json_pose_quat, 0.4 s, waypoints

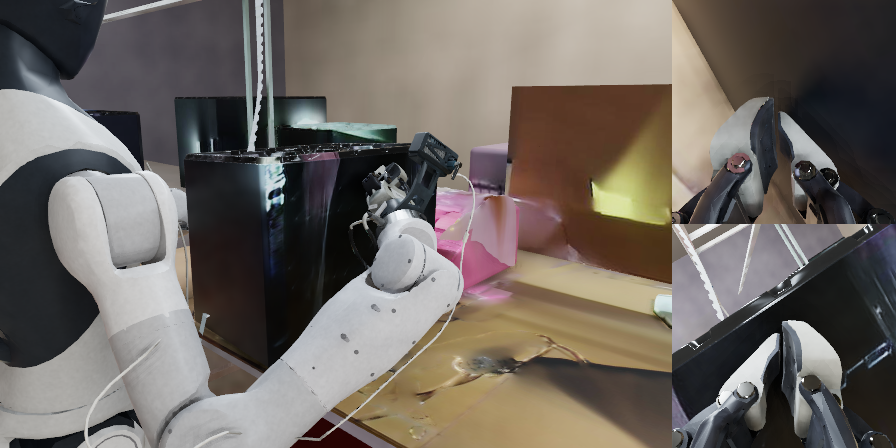R 407 -311 327, 54 73 43, 79 -27 -54, 0. L 448 61 70, 45 -76 -47, -52 -65 55, 0. Camera -253 -881 451, 68 69 -24, 71 -70 -1
{"right": {"position": [0.407, -0.311, 0.327], "rotation": [0.598, -0.530, -0.077, -0.596], "gripper": 0.000}, "left": {"position": [0.448, 0.061, 0.070], "rotation": [0.386, 0.844, -0.155, 0.339], "gripper": 0.000}}

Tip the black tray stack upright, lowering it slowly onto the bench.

{"right": {"position": [0.400, -0.314, 0.309], "rotation": [0.615, -0.516, -0.079, -0.591]}, "left": {"position": [0.441, 0.049, 0.076], "rotation": [0.376, 0.846, -0.171, 0.338]}}
